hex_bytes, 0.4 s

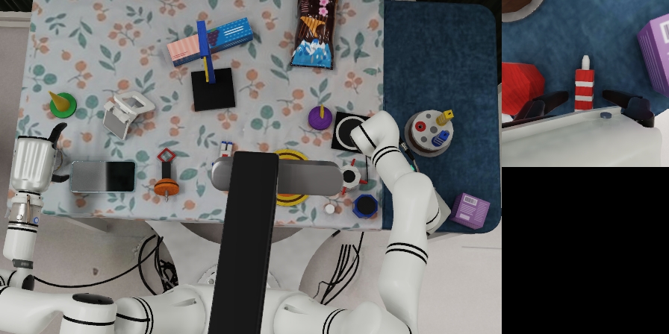R 410 1442 204, 6 95 30, 75 16 -64, 37, tips -4 73 130, -2 131 137, -12 91 82, -30 90 78, -49 95 76. L -412 1318 301, 43 80 42, 4 -48 88, 105, tips 14 36 132, 14 156 141, 22 87 83, 39 88 76, 57 95 71. Camera 1449, 0 98 20, 100 0 0

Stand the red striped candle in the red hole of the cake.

8028008167F27EE809FFF7FC87B7DF80578B7DB800800800800800800800800800800800800800800800000800800800800800800800800800800800800800800800
